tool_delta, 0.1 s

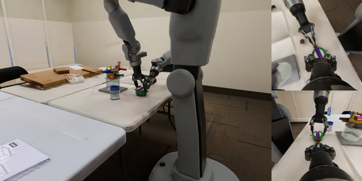R 68 350 1180, -39 50 -77, -89 0 46, 12. L 37 334 1120, 21 96 16, 61 0 -79, 80. Camera 371, 0 29 96, 100 0 0

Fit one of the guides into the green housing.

R504500505500500500488 L500500500500500500460
